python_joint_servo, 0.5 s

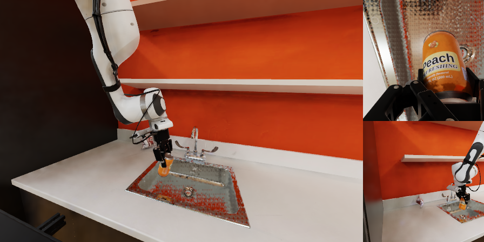R joints -26 10 13 -136 -31 146 103, 488 -141 206, -1 -23 -97, 100 -6 0, 57. Camera 12 -326 498, 95 25 -17, 26 -97 5
arm.servo_j([-0.456, 0.178, 0.231, -2.381, -0.543, 2.542, 1.799])
arm.gripper.move(0.057)

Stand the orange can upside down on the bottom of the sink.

arm.servo_j([-0.304, 0.428, 0.052, -2.264, -1.046, 2.548, 2.229])
arm.gripper.move(0.017)
